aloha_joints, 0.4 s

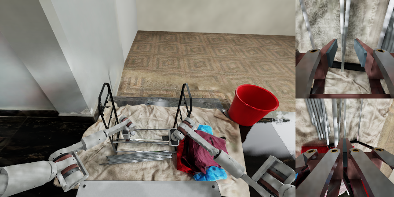R joints 131 -80 -142 -81 18 84 -44, 564 -136 207, 43 -2 -90, 90 3 43, 0. L joints -118 -101 138 -40 -8 61 45, 642 146 71, 16 1 -99, -99 0 -16, 35. Torso joints 84. Base. Camera 113 1 1029, 71 0 -71, 0 -100 0
[-2.064, -1.760, 2.416, -0.701, -0.140, 1.071, 0.785, 0.45, 2.288, -1.399, -2.475, -1.410, 0.309, 1.470, -0.762, 0.00, 0.084, 0.000, 0.000, 0.000]

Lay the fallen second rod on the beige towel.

[-2.062, -1.733, 2.470, -0.747, -0.179, 1.094, 0.759, 0.46, 2.288, -1.399, -2.475, -1.410, 0.309, 1.470, -0.762, 0.00, 0.084, 0.000, 0.000, 0.000]
